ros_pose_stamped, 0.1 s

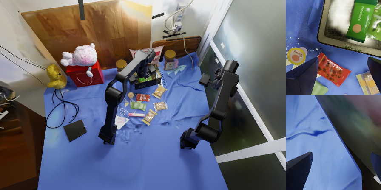R 293 -371 206, 41 -20 -89, -44 -90 0, 69. L 370 62 128, 9 9 -99, 56 -83 -2, 59. Camera -192 17 963, 47 3 -88, 6 -100 0
right_pose: {position: {x: 0.2927, y: -0.3713, z: 0.2060}, orientation: {x: 0.948, y: -0.218, z: 0.227, w: 0.053}}
right_gripper: {position: 0.0692}
left_pose: {position: {x: 0.3697, y: 0.0622, z: 0.1278}, orientation: {x: -0.954, y: -0.293, z: -0.058, w: 0.028}}
left_gripper: {position: 0.0594}

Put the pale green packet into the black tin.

right_pose: {position: {x: 0.2926, y: -0.3713, z: 0.2062}, orientation: {x: 0.948, y: -0.218, z: 0.227, w: 0.053}}
right_gripper: {position: 0.0689}
left_pose: {position: {x: 0.3679, y: 0.0618, z: 0.1263}, orientation: {x: -0.952, y: -0.298, z: -0.054, w: 0.029}}
left_gripper: {position: 0.0593}
